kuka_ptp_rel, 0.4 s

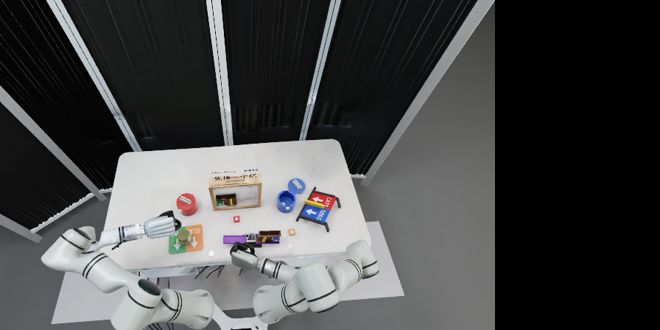R joints 22 -94 1 -108 -110 43 -120, 250 -29 93, 75 1 -66, -4 100 -3, 19, tips -15 98 107, -32 116 133, -29 87 77, -41 86 60, -60 81 54. L joints -42 -63 14 -67 132 89 41, 346 248 163, 51 -11 -85, -20 -98 0, 19, tips 16 95 109, 41 112 136, 36 84 80, 49 85 63, 64 81 53. Camera -121 -46 1233, 55 -2 -83, -6 -100 -1

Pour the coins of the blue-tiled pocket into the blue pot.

R: PTP_REL {A1 -2.58, A2 -0.69, A3 -7.74, A4 13.45, A5 -12.43, A6 16.75, A7 12.55}
R: GRIP(17.2)
L: GRIP(17.6)
